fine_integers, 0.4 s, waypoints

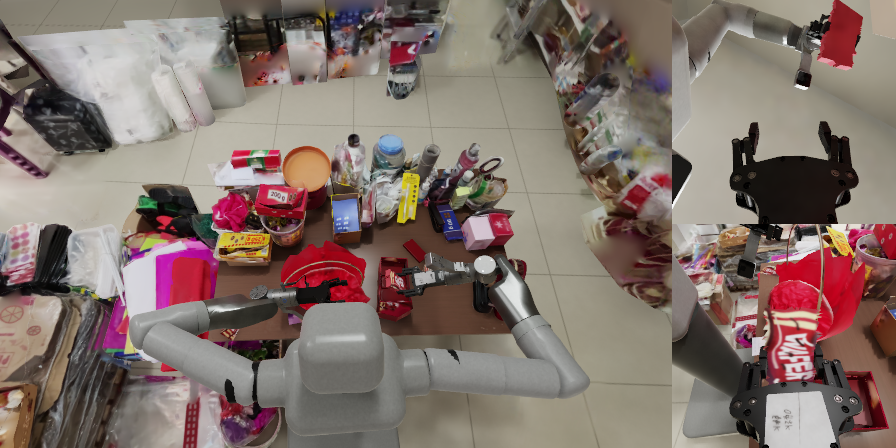R 281 -210 256, 4 92 -38, 100 -7 -5, 50. L 240 -18 322, -6 -97 24, 90 -16 -40, 69. Camera -99 14 1334, 49 -3 -87, -6 -100 -1
28089,-21025,25595,-15639,-14094,-9917,4965,23981,-1751,32193,8848,12721,-17019,6916

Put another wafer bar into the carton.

35757,-24778,21105,-18923,-16765,-7077,4464,23520,5454,28099,3332,15235,-19993,6980
